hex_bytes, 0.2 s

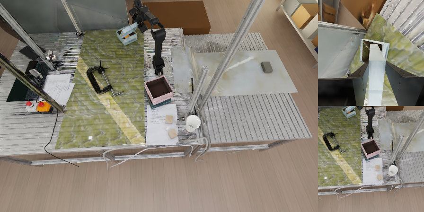R -189 865 1222, -36 76 54, 54 64 -55, 26. Camera 1084, 0 89 45, 100 0 0

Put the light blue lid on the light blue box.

7FC7FF87F91382880DC62
